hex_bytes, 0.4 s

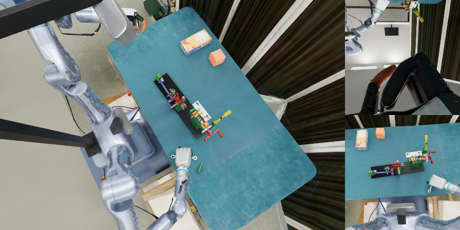R 55 1009 2, -32 95 -1, -3 0 100, 28, tips -37 93 115, -58 117 140, -43 77 79, -57 76 66, -73 78 56. L -145 649 527, 59 3 -81, 81 -1 59, 22, tips 13 95 118, 35 121 141, 30 83 80, 44 81 69, 59 84 56. Camera 1051, 0 97 24, 100 0 0

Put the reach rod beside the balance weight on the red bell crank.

7F47BF89F7B184D8BFBFF800800800800800800800800800800800800800800800800800800800800800B9A800800800800800800800800800800800800800800800
